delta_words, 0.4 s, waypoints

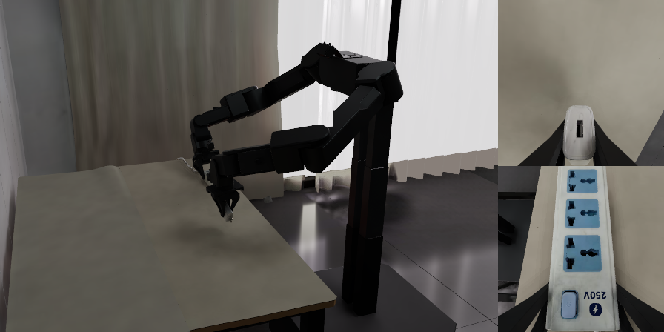R -151 782 2036, 26 77 -59, -93 2 -37, 57. L -73 733 1584, 2 100 8, 86 -6 50, 23. Camera 803, 0 34 94, 100 0 0

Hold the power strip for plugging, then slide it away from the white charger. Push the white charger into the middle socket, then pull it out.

R left 22 up 10 away 54 ccw 2 tipleft 1 close 41 L left 10 down 9 near 9 tipnear 10 ccw 2 tipright 4 close 22
